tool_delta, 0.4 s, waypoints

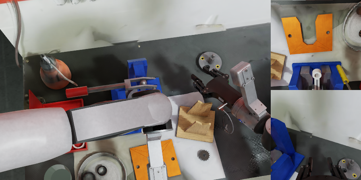R 187 790 355, -56 35 75, 81 7 58, 36. L 24 824 233, -4 97 23, -99 0 -15, 23. Camera 918, 0 93 36, 100 0 0

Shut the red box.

R448587530462495508499 L527543459510493515502
